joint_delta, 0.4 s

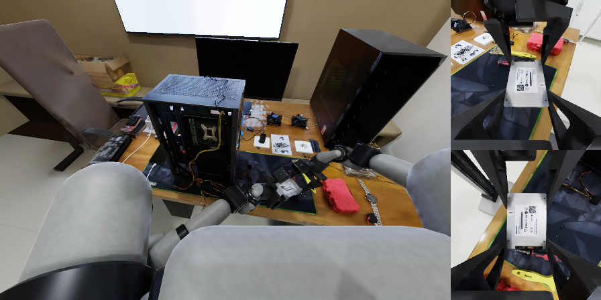R joints -9 68 -23 -109 -6 -10 -76, 411 -229 83, -18 43 -88, 93 36 -1, 69. L joints 6 25 -50 -117 -6 31 -20, 383 -156 75, 31 -81 -50, -93 -36 0, 69. Torso joints 658. Base. Camera 62 61 634, 70 0 -72, 0 -100 0

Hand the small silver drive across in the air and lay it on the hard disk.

R500500500501505497500521 L500499497500500501500489 B500500500
